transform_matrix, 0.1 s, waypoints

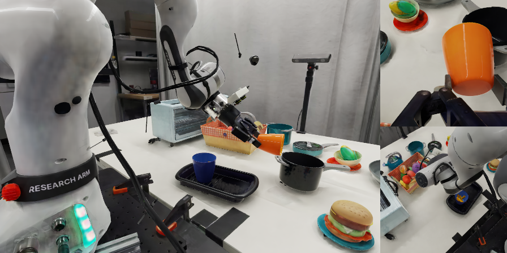R 587 -63 104, 27 -75 -61, -96 -29 -7, 56. Camera -58 -401 351, 66 71 -26, 73 -69 -3
matrix: 0.123 -0.955 0.268 0.587 -0.602 -0.287 -0.746 -0.063 0.789 -0.069 -0.610 0.104; gripper: 0.056

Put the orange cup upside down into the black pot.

matrix: 0.137 -0.958 0.251 0.579 -0.600 -0.281 -0.749 -0.060 0.788 -0.048 -0.614 0.111; gripper: 0.015
